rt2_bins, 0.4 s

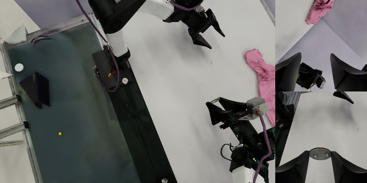R 261 -12 168, -5 98 -21, 98 1 -19, 43. L 378 212 140, 66 -59 -47, 67 17 73, 59. Camera -28 -3 814, 8 19 -98, 93 -37 0

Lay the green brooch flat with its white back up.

0 126 131 122 110 126 131 162 113 159 118 148 156 154 82
